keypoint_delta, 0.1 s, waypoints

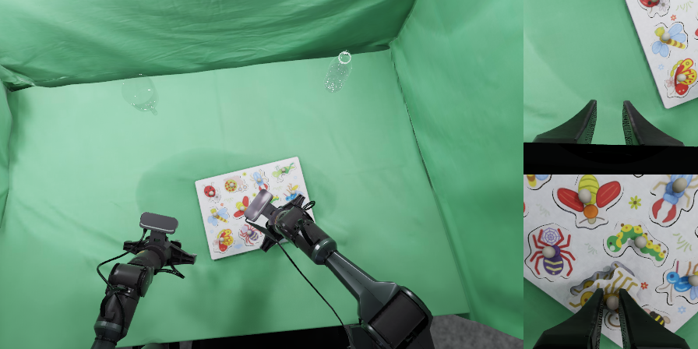R 40 991 68, -11 99 10, 60 -2 80, 11. L -226 936 10, 6 96 27, 98 0 -20, 28. Camera 1037, 0 98 19, 100 0 0

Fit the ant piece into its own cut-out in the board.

R500504500508501505495502488 L499498500506499503498499506
